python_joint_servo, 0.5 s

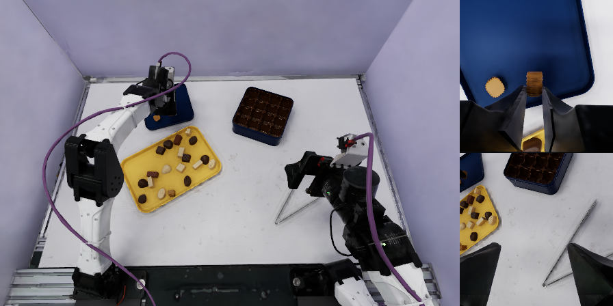R joints 12 42 42 -27 -1 24, 261 -229 216, 86 20 -46, 3 -93 -36, 86. L joints -14 140 120 -36 -9 -10, 570 181 49, 58 1 -81, -1 -100 -2, 19. Camera 25 -43 803, 44 1 -90, -1 -100 -1
right.servo_j([0.213, 0.734, 0.731, -0.475, -0.017, 0.415])
right.gripper.move(0.086)
left.servo_j([-0.252, 2.439, 2.097, -0.626, -0.151, -0.179])
left.gripper.move(0.019)

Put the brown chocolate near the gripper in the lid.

left.servo_j([-0.239, 2.470, 2.080, -0.584, -0.139, -0.178])
left.gripper.move(0.013)
